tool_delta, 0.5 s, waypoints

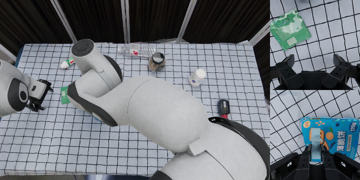R -165 749 294, -1 100 0, -50 -1 -87, 18. L -440 790 248, 6 100 -1, -27 0 -96, 85. Camera 858, -1 94 35, 100 1 0

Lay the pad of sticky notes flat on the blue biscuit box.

R485493521501501501482 L500500500
